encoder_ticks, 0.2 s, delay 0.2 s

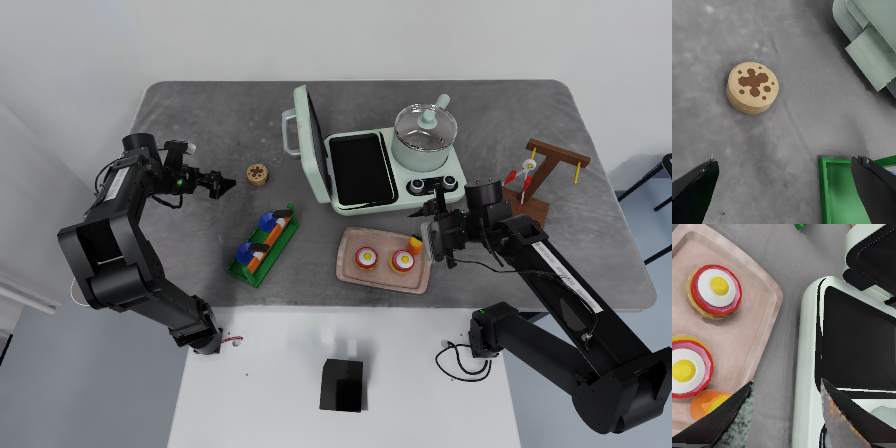R joints 18 49 39 -37 -29 -86, 216 -152 149, 39 60 -69, 77 20 61, 39. L joints 19 84 57 -37 44 29, 343 301 131, 50 -53 -68, -43 -84 34, 78. Camera -177 5 860, 49 2 -87, 2 -100 -1
2251,2608,2486,1625,1723,1072,39,2268,3008,2702,1623,2547,2382,78

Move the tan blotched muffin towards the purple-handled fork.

1802,2684,2520,1342,1555,732,40,2228,3263,2931,1478,2608,2783,78
